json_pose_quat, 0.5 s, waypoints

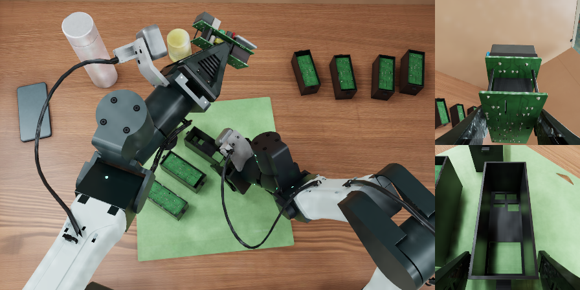R 321 28 28, 47 64 -61, 80 -60 -1, 57. L 365 45 381, 77 -63 4, -39 -42 82, 34. Camera 45 49 863, 35 -1 -94, -2 -100 1
{"right": {"position": [0.321, 0.028, 0.028], "rotation": [0.202, -0.802, -0.399, -0.396], "gripper": 0.057}, "left": {"position": [0.365, 0.045, 0.381], "rotation": [0.529, 0.685, 0.096, 0.491], "gripper": 0.034}}

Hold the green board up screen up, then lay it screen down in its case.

{"right": {"position": [0.310, -0.018, 0.090], "rotation": [0.190, -0.811, -0.379, -0.403], "gripper": 0.058}, "left": {"position": [0.361, 0.024, 0.318], "rotation": [0.490, 0.800, 0.192, 0.289], "gripper": 0.023}}
